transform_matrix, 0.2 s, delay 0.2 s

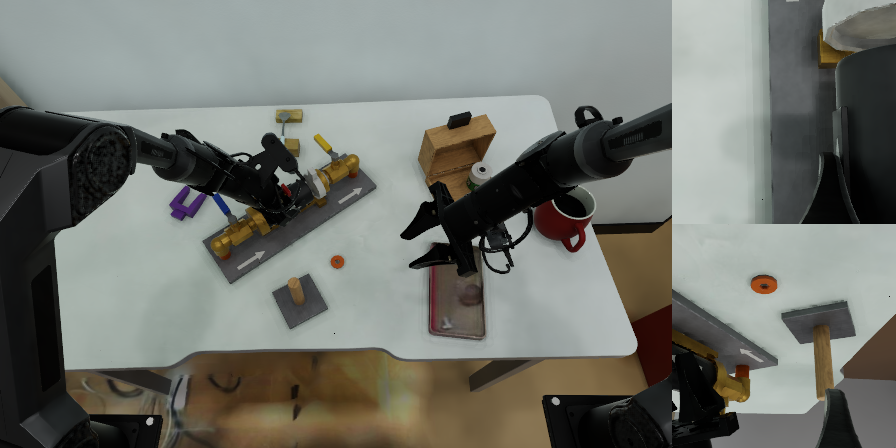R 261 -108 151, -9 66 -74, -99 -15 0, 45. L 413 107 60, 27 -40 -87, -83 -56 1, 50. Camera -10 0 728, 48 2 -87, -3 -100 -3
right matrix: 0.110 -0.989 -0.095 0.261 -0.734 -0.145 0.663 -0.108 -0.670 -0.003 -0.742 0.151; gripper: 0.045
left matrix: 0.495 -0.827 0.268 0.413 -0.721 -0.563 -0.405 0.107 0.485 0.007 -0.874 0.060; gripper: 0.050

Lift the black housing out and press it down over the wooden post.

right matrix: 0.109 -0.989 -0.096 0.260 -0.733 -0.146 0.664 -0.108 -0.671 -0.002 -0.741 0.151
left matrix: 0.496 -0.822 0.280 0.420 -0.716 -0.570 -0.403 0.098 0.491 -0.001 -0.871 0.061; gripper: 0.010
